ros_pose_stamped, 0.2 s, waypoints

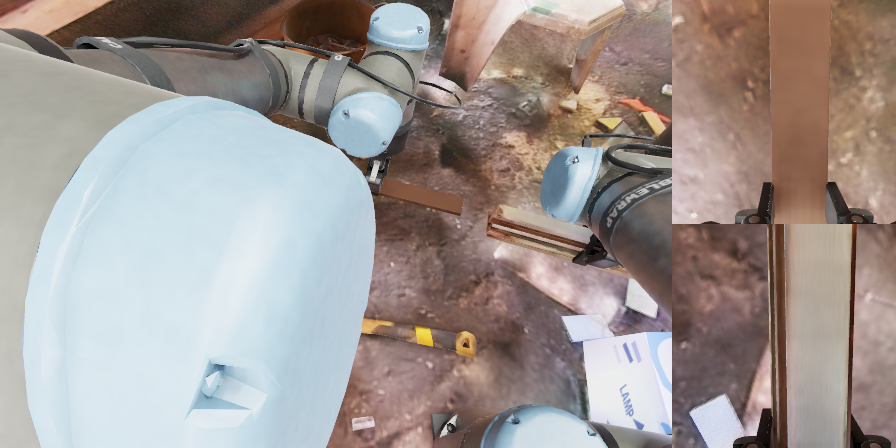R 308 -423 111, 0 0 -100, 94 -33 0, 44. L 456 -90 93, 0 0 -100, 95 -30 0, 36. Camera 6 1 701, 51 -2 -86, -1 -100 2
right_pose: {position: {x: 0.3085, y: -0.4228, z: 0.1111}, orientation: {x: 0.815, y: 0.579, z: 0.002, w: 0.000}}
right_gripper: {position: 0.0438}
left_pose: {position: {x: 0.4559, y: -0.0896, z: 0.0931}, orientation: {x: -0.807, y: -0.590, z: 0.001, w: 0.002}}
left_gripper: {position: 0.0357}

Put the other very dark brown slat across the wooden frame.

right_pose: {position: {x: 0.3167, y: -0.4217, z: 0.1069}, orientation: {x: 0.815, y: 0.579, z: 0.001, w: 0.000}}
right_gripper: {position: 0.0315}
left_pose: {position: {x: 0.4500, y: -0.0144, z: 0.0942}, orientation: {x: -0.803, y: -0.595, z: 0.002, w: 0.006}}
left_gripper: {position: 0.0241}
